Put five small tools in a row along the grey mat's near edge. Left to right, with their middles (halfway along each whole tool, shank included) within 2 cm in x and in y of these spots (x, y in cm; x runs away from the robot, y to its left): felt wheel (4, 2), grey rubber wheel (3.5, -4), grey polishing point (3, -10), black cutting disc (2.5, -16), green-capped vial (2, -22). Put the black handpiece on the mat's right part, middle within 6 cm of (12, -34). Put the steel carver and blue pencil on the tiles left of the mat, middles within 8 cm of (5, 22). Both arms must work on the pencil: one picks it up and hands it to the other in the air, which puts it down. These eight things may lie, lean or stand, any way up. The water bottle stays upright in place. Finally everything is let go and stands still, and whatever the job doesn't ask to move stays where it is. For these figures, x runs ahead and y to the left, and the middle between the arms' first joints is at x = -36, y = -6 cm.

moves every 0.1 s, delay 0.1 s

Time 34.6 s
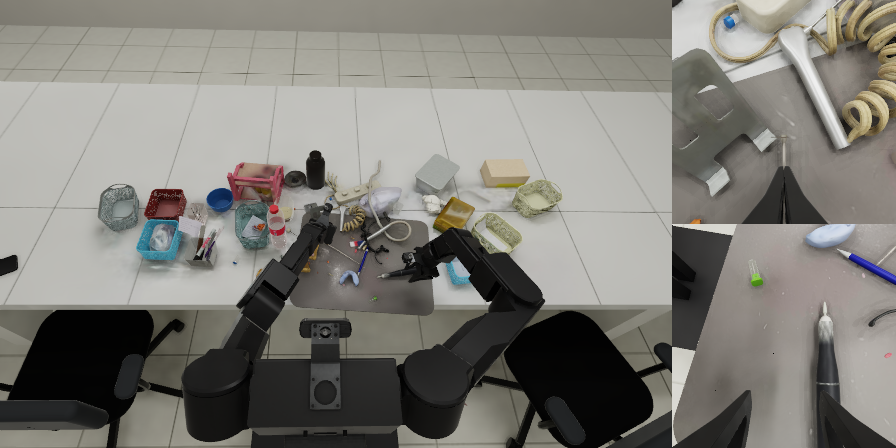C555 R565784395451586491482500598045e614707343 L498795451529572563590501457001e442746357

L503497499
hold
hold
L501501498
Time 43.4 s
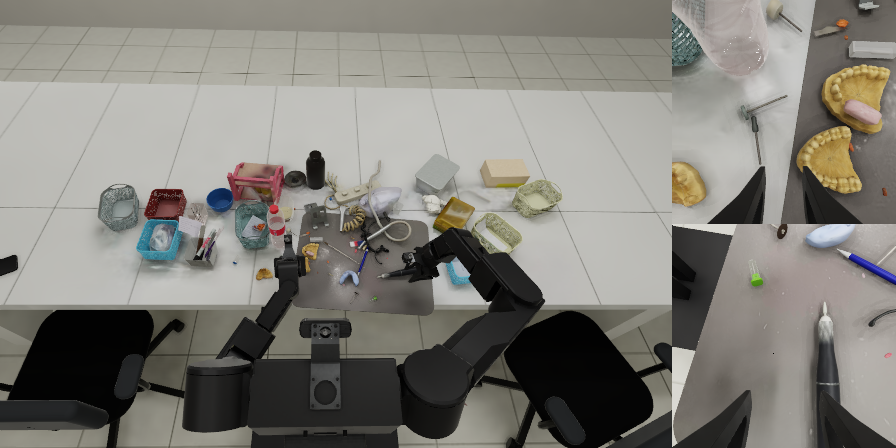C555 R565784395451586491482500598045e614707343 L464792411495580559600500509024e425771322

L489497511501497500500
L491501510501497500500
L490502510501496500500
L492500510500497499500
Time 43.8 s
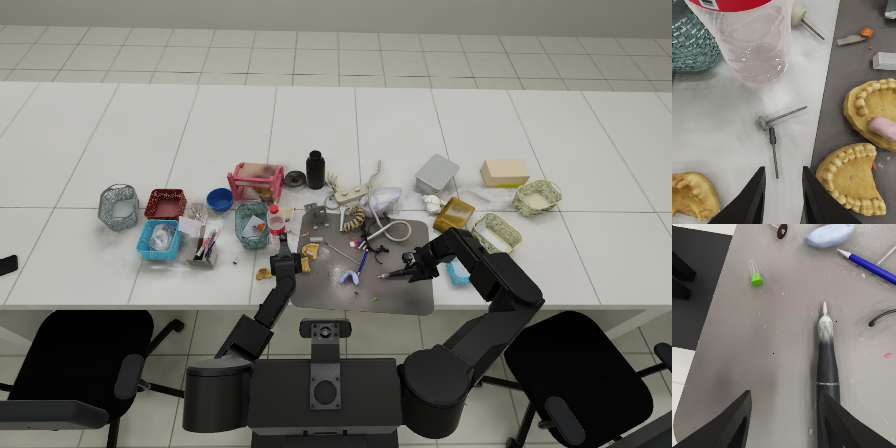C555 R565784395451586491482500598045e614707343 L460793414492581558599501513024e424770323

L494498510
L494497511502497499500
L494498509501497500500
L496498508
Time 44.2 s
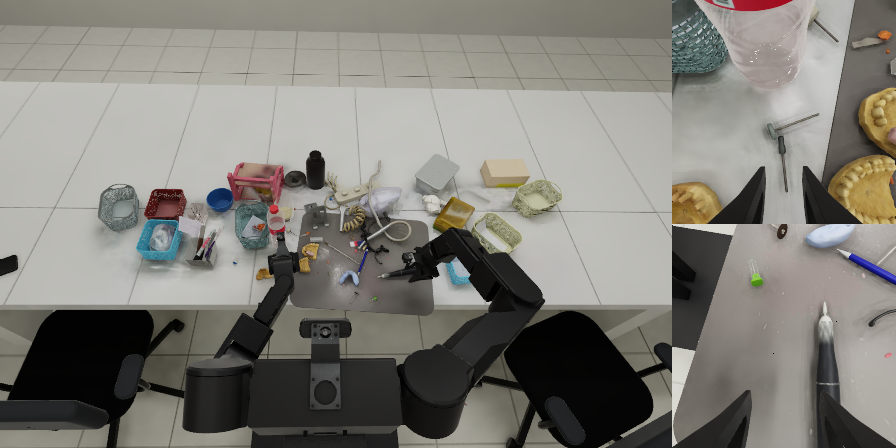C555 R565784395451586491482500598045e614707343 L458796415490581557599501515024e424770324

L499495508
L500493507
L501493506
L501492506502499498500
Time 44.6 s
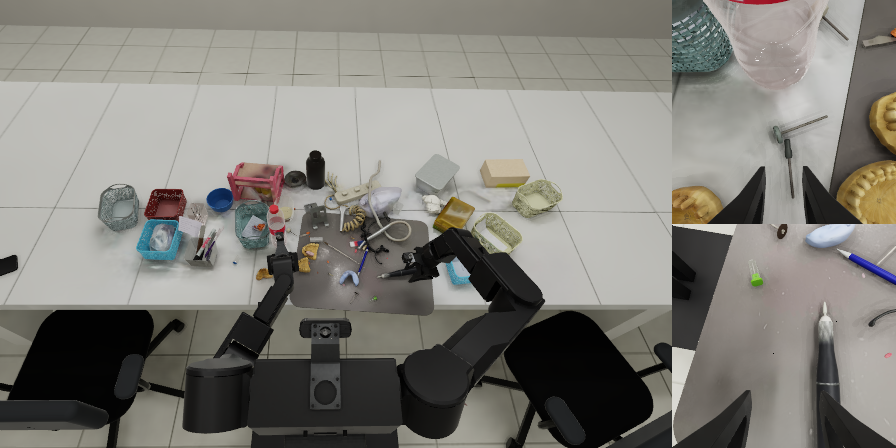C555 R565784395451586491482500598045e614707343 L457797416490581557599502516024e424770324

L501492506
L502493504
L504496502
L502498501
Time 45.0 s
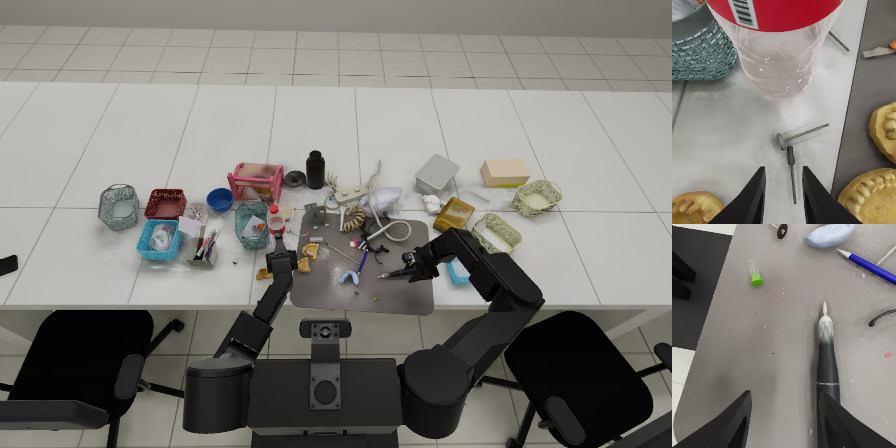C555 R565784395451586491482500598045e614707343 L456795417490581558599501517024e424770325

L502498500
L502498500
L503499500
L502499500
L502499500
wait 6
L503507501
L504512503500499500500
L505516501
L503517500
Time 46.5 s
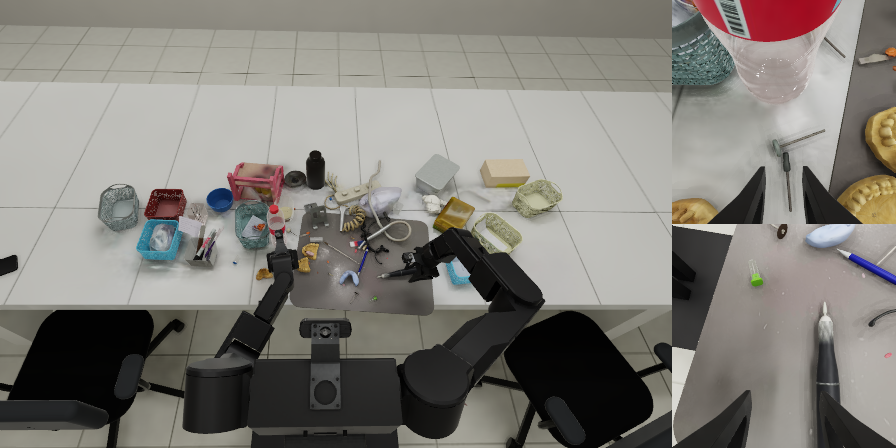C555 R565784395451586491482500598045e614707343 L458797419490580559599500517024e425770325

L500511500
L499510499
L500510500
L501512501
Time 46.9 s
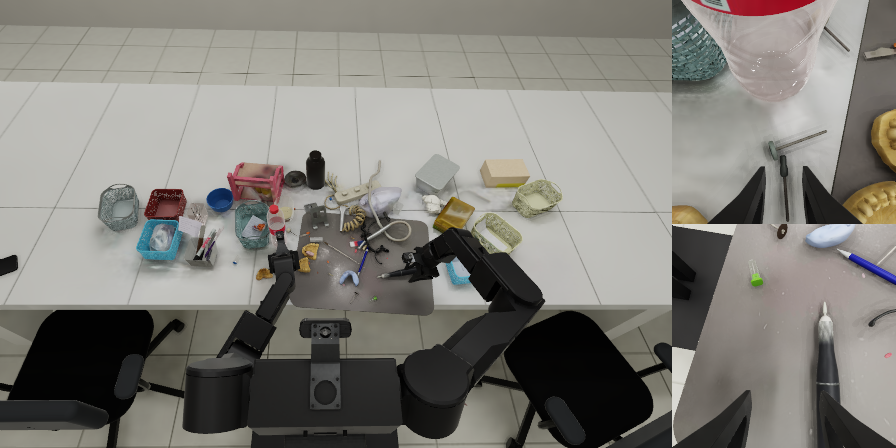C555 R565784395451586491482500598045e614707343 L457799419489580559598500518024e426770325

L501513500498499500500
L500511500
L500508500
L500505500
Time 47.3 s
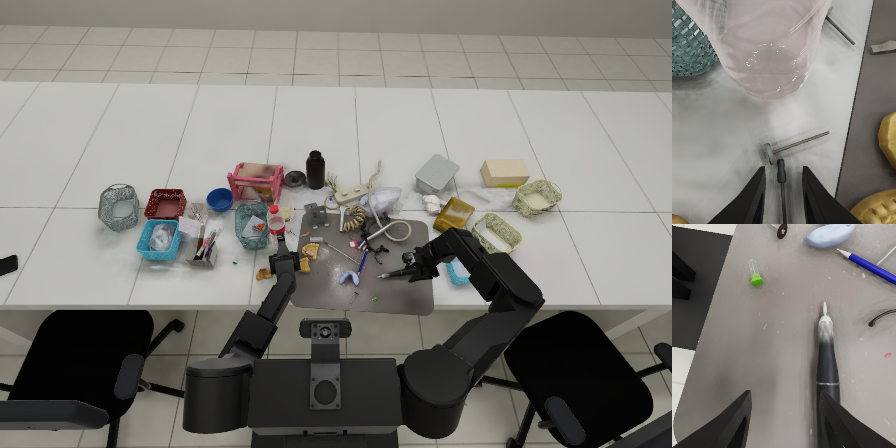C555 R565784395451586491482500598045e614707343 L458802419489580559598500518024e427770325

L500503500
L501502500
L501502500
hold
hold
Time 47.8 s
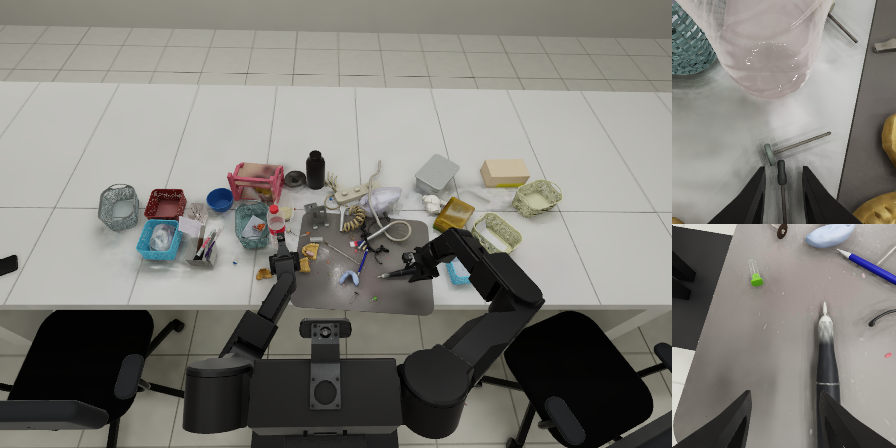C555 R565784395451586491482500598045e614707343 L458802420489581558598500518024e428770325

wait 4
L500501499500500500495
L500501499500500500495
L500501499500500500494
L500501499500500500494
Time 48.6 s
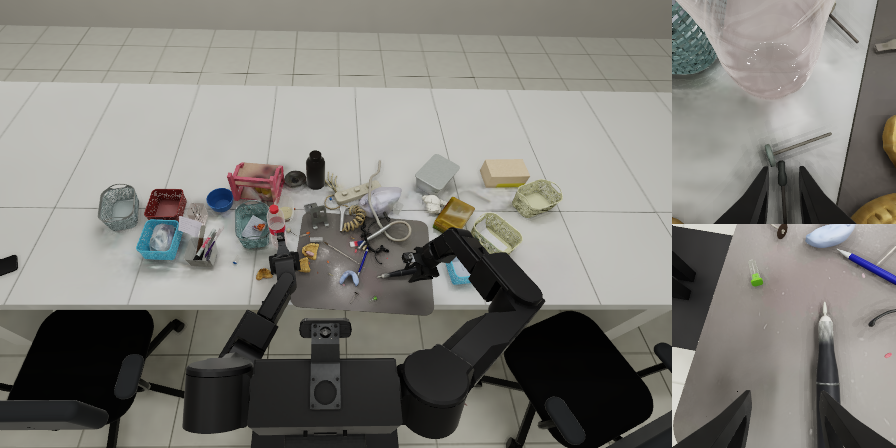C555 R565784395451586491482500598045e614707343 L458802420489581558598500519020e428770325

L500501499500500500495
L500501499500500500494
L500501499500500500495
L500501499500500500495
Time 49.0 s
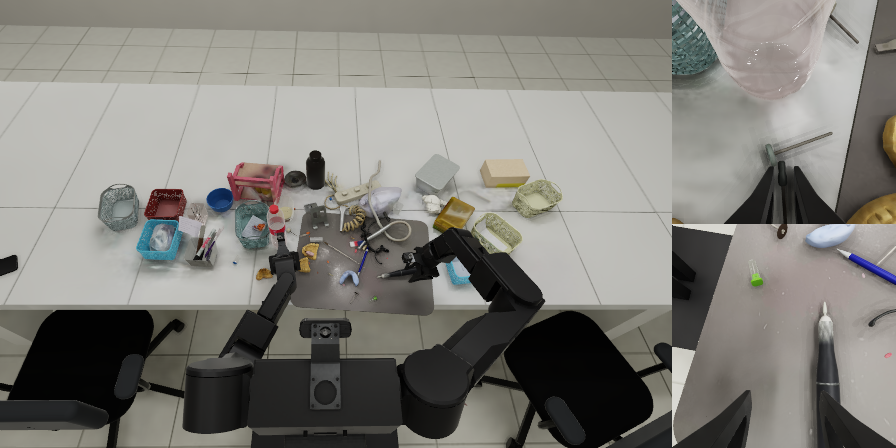C555 R565784395451586491482500598045e614707343 L458802420489581558598500519011e428770325

L500501499500500500495
L500500499500500500495
L500500500500500500495
hold
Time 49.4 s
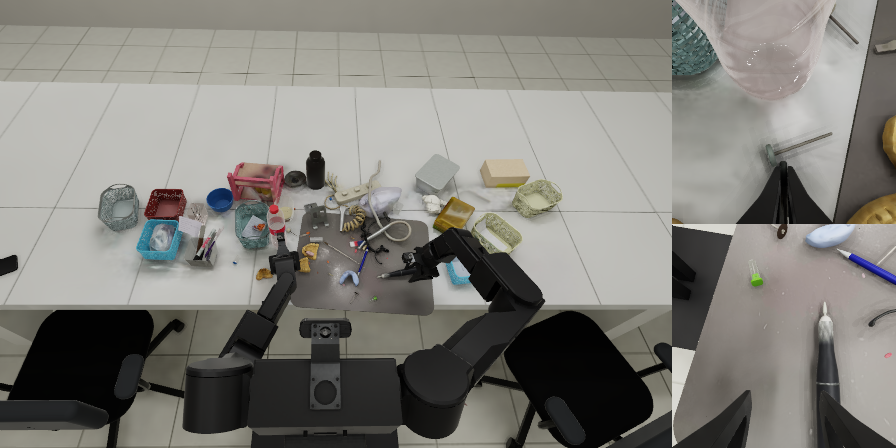C555 R565784395451586491482500598045e614707343 L458802420489580558598500519005e428770325

hold
L501493498500500500507
L501486496
L501478494
L501470495
L500478497503501501500
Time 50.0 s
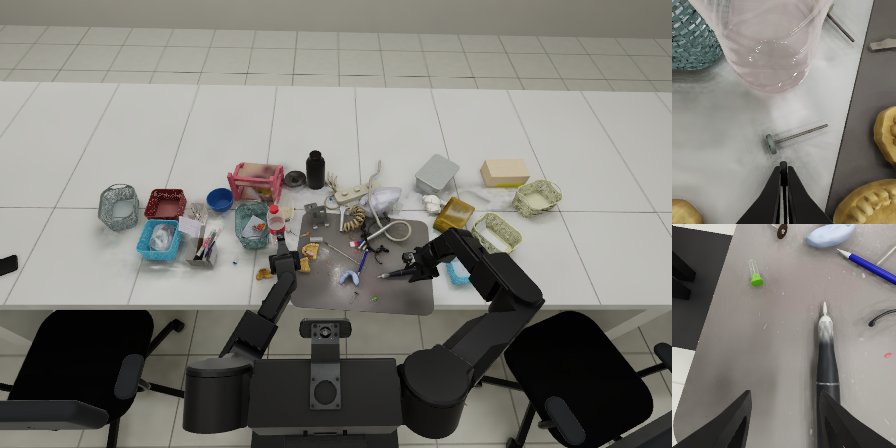C555 R565784395451586491482500598045e614707343 L459799418489582556598499520005e428770325

L498488500503501501500
L494495500
L494496500
L494496500
L494496500
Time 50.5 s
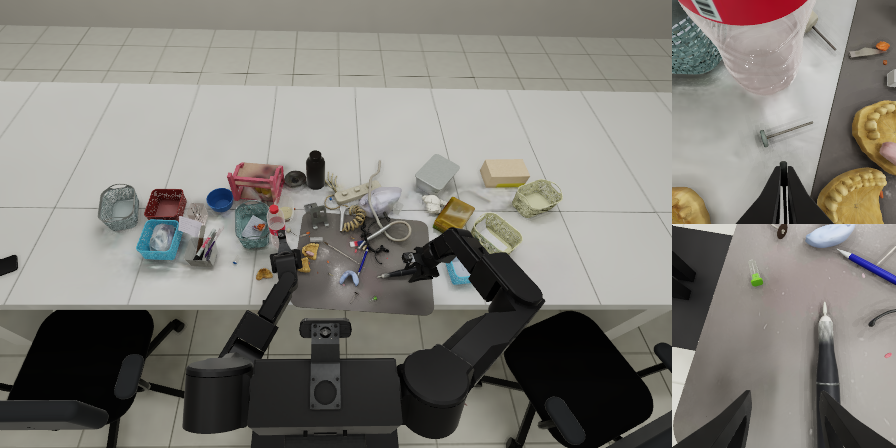C555 R565784395451586491482500598045e614707343 L460795417490581557598498519005e428770325

L494497500
L492499500
L493500500
L496500500
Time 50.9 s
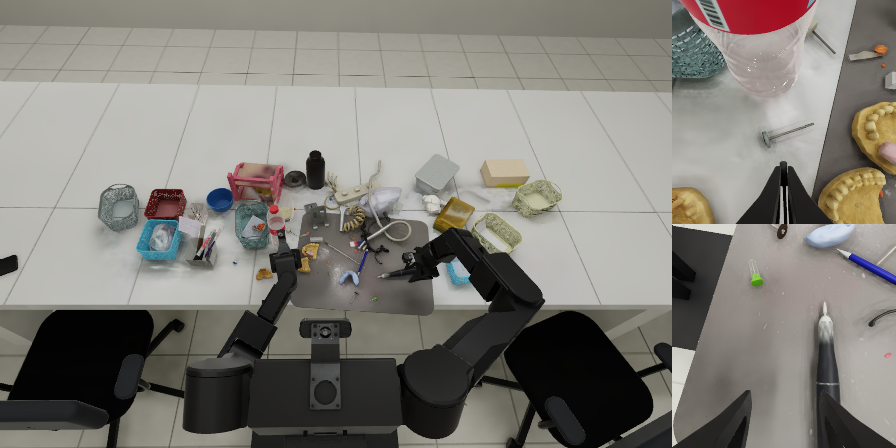C555 R565784395451586491482500598045e614707343 L459794417490581558598499519005e427770325

hold
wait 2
L511498492500507500500
L523495485500513500500
L531495478500516500500
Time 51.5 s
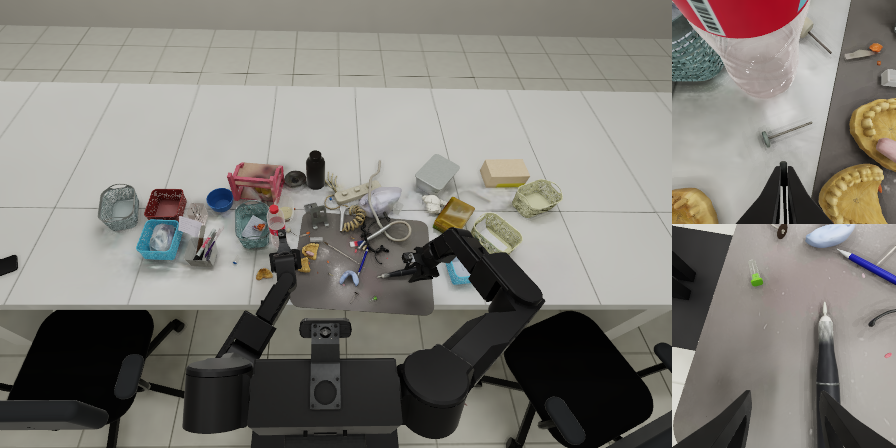C555 R565784395451586491482500598045e614707343 L461793416492580559599500513005e426770325

L535497476499517499500
L527497481499513499500
L525497482500513499500
L528498480500515499500
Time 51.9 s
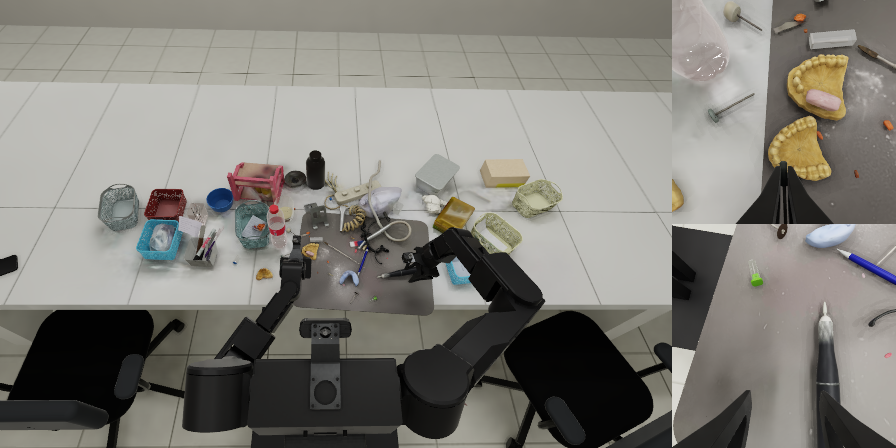C555 R565784395451586491482500598045e614707343 L473791409504580560600501492005e424771322

L525500480499513500500
L526501480499513499500
L529500480499515499500
L524502481499513500500
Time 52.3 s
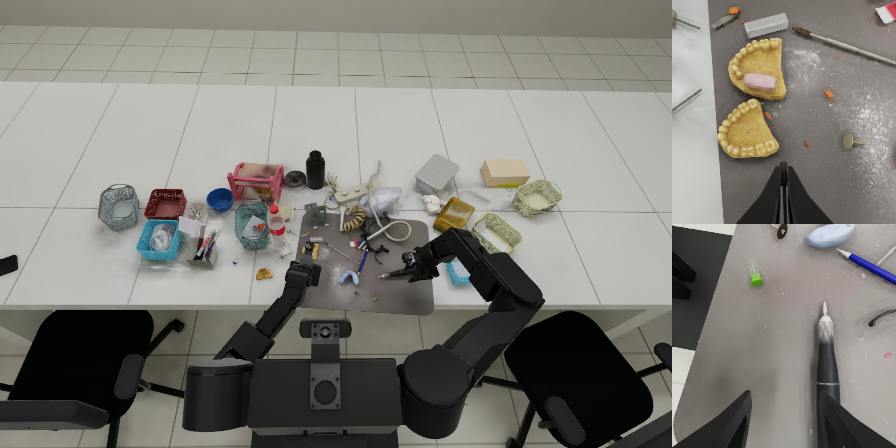C555 R565784395451586491482500598045e614707343 L484790401517580557595501470005e423771321

L526503481499513499500
L528504479499515499500
L524504481499513500500
L525506481499513500500
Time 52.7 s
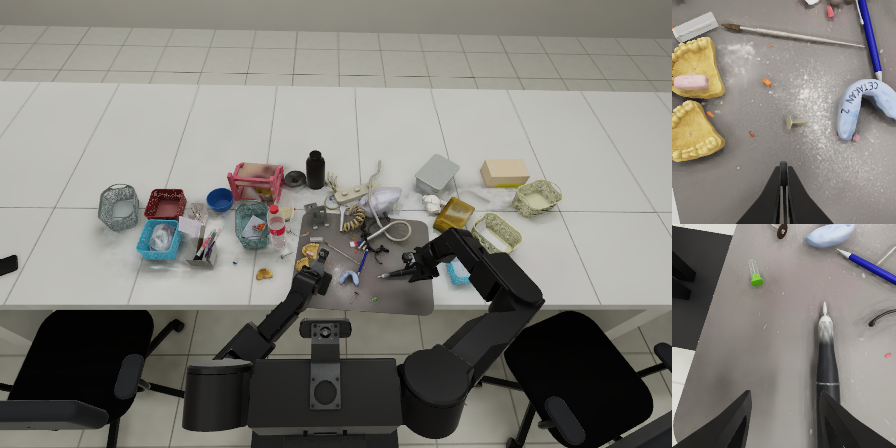C555 R565784395451586491482500598045e614707343 L495790395527580553588501453005e423771322

L526507481499514499500
L525507482499512499500
L517511487499509500500
L514515490499507500500
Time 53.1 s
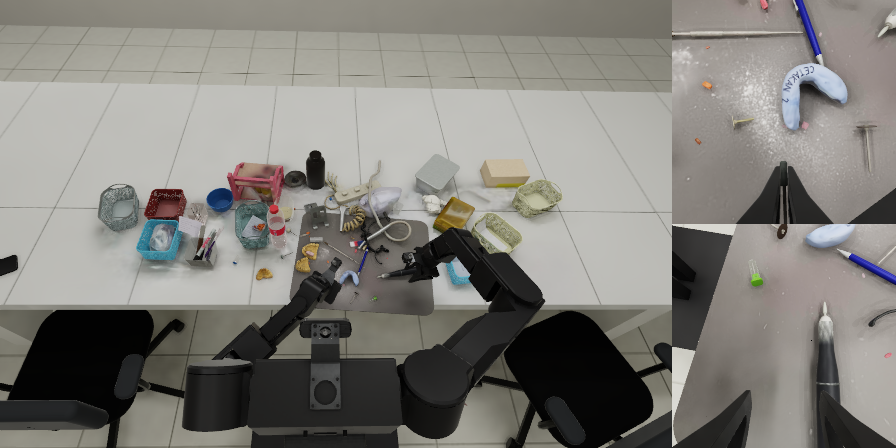C555 R565784395451586491482500598045e614707343 L504791389536580548579501438005e423771322

L511518491498505500500
L507519493497503500500
L506518493497502501500
L504517494497501501500
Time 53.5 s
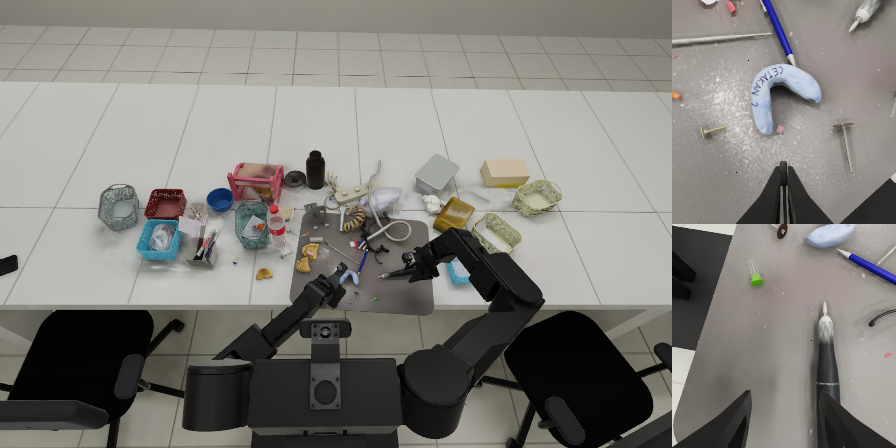C555 R565784395451586491482500598045e614707343 L507794387539579547575502434005e423771322

L503516496497501500500
L502517496497501500500
L502517496497500500500
L501517496497500501500
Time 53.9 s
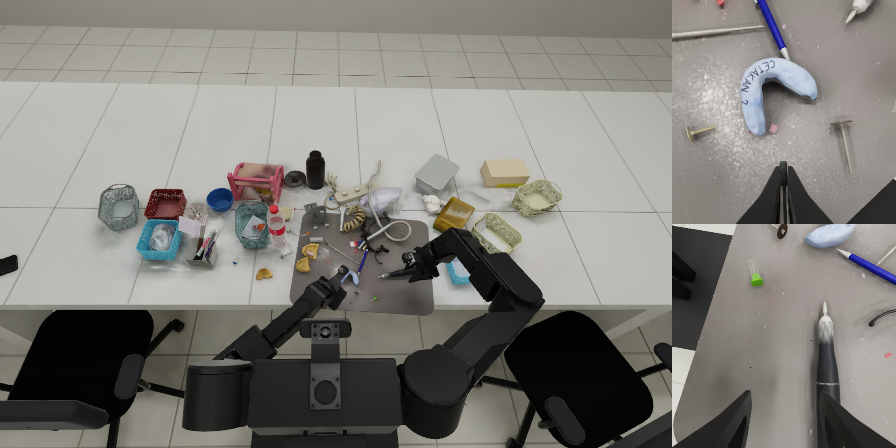C555 R565784395451586491482500598045e614707343 L508797387540579546574502433005e424771322

L501515496497500501500
L501511497
L502508497
L502508497
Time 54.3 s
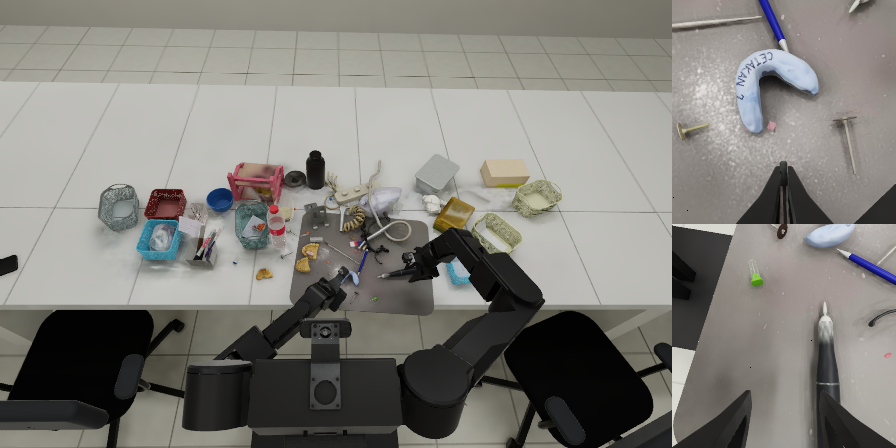C555 R565784395451586491482500598045e614707343 L508799386540579546574502433005e424771321

L502508497
L502506497
L503503498
L503500499
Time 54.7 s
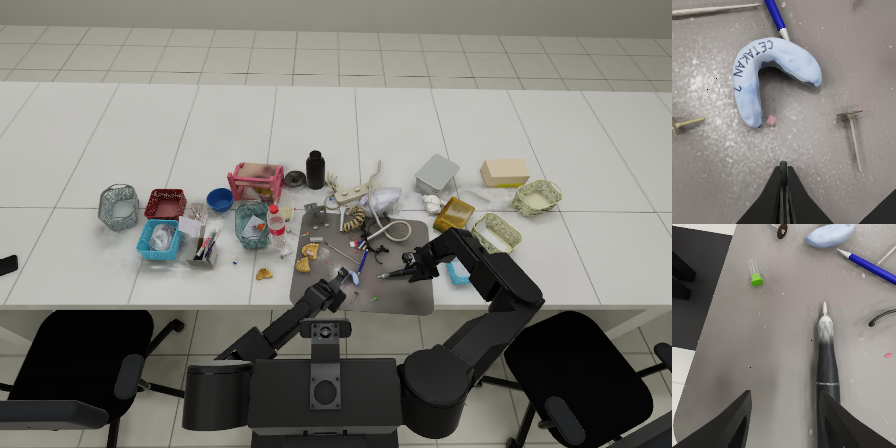C555 R565784395451586491482500598045e614707343 L507801386539580545574501433005e424771321

L502500500
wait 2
L502499500
L502499500
L502499500
L502499500
L502499500
L502499500
L502499500
L502499500500500499522
L502499500500500499522
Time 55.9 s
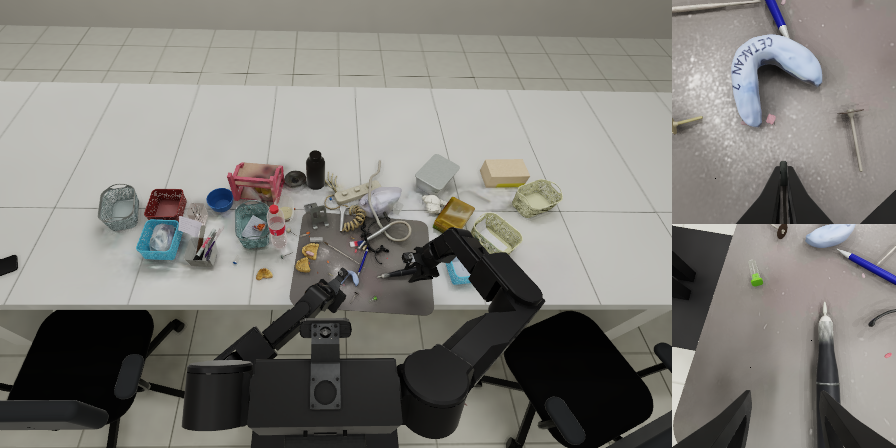C555 R565784395451586491482500598045e614707343 L507801386539581544574501433008e424772321

L501499500500500500514
hold
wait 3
L498489502
L496478503500501501500
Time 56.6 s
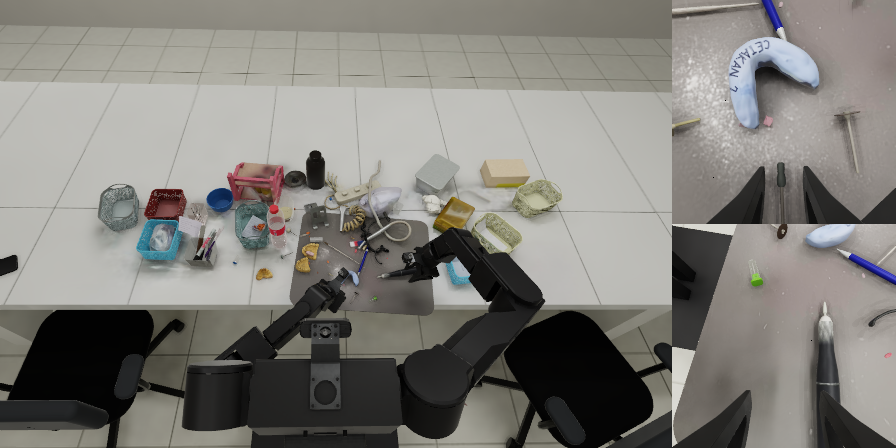C555 R565784395451586491482500598045e614707343 L507802385538582543574501433025e424771322

L487470514500504505495
L476463526501506509495
L464468540504506512494
L455480539504505513495
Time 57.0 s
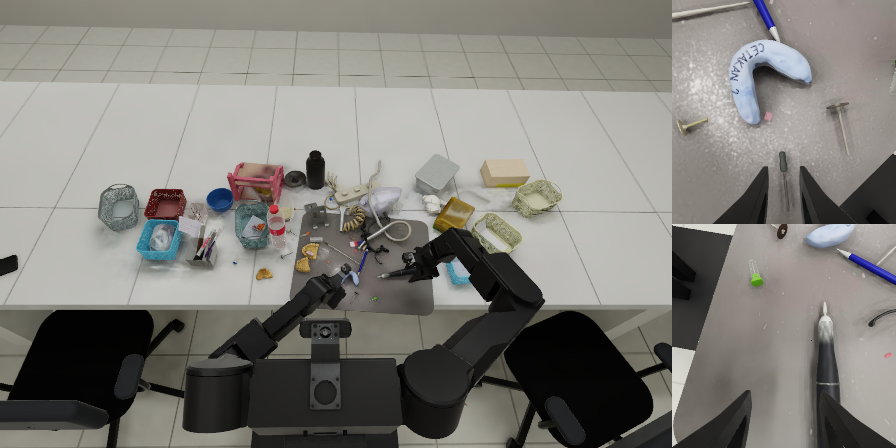C555 R565784395451586491482500598045e614707343 L506794387535586536568503426020e423768327

L455495529501502513500
L456499529501501514500
L456497530501503515500
L457496530501502514500e475467526
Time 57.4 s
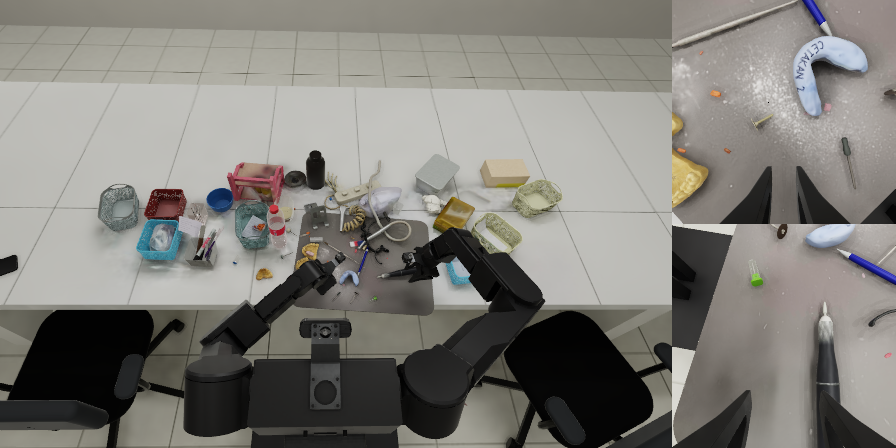C555 R565784395451586491482500598045e614707343 L495791396524591534559514420016e417759337

L454497531501502514500e474465525
L452498530502503516500
L454497528501501514500
L454496528502501515500
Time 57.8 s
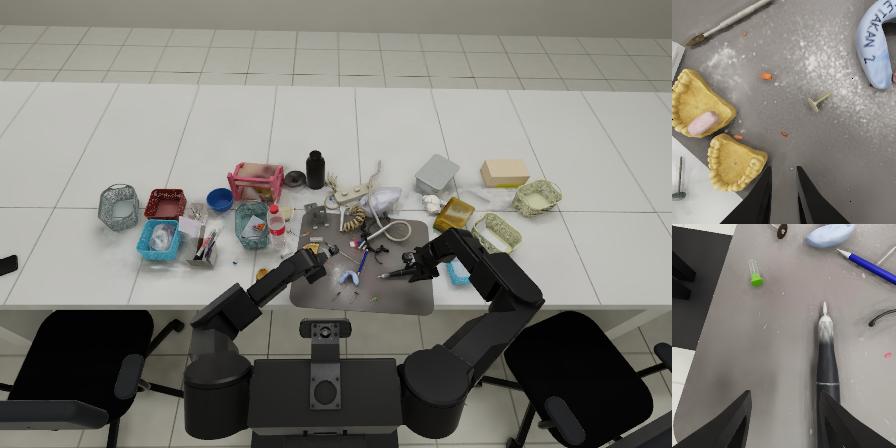C555 R565784395451586491482500598045e614707343 L485790404513593533552522417016e412750345

L453496529502502515500e482466519
L453495530502501514500e482465518
L451495530503500514500
L457498526503499512500
